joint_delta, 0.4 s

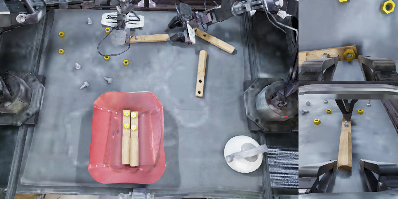R joints -58 29 26 92 49 -138, 289 -87 22, -9 84 -53, 100 10 -1, 40. L joints 36 32 -6 -2 65 128, 273 80 33, -4 1 -100, 4 100 1, 34. Camera -246 -27 831, 30 1 -95, 3 -100 0

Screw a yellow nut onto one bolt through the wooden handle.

R500500500500500500499 L501492506496482037501
